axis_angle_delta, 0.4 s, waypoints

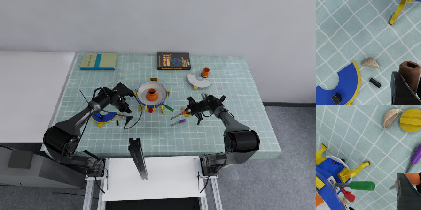R 285 -200 121, 27 38 -88, -77 -47 -44, 16. L 284 163 159, 27 -12 -96, -65 -76 -9, 19. Camera -194 -8 968, 52 -2 -85, -1 -100 2

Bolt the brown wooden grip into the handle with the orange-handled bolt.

right position: -1.5 2.6 0.5; rotation: 0.54 0.62 -0.57 29.1; gripper: 0.0
left position: 0.1 -0.1 0.0; rotation: -0.82 -0.35 0.46 0.5; gripper: 0.0
